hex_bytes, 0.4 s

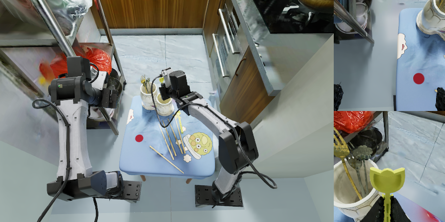R -2 665 555, -42 52 74, 87 1 49, 9. L -233 565 395, 3 87 48, 100 1 -7, 94. Camera 869, 2 85 52, 100 -2 0

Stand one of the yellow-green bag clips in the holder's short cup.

60A7FD87A8087B1803EBC800800800800800800000
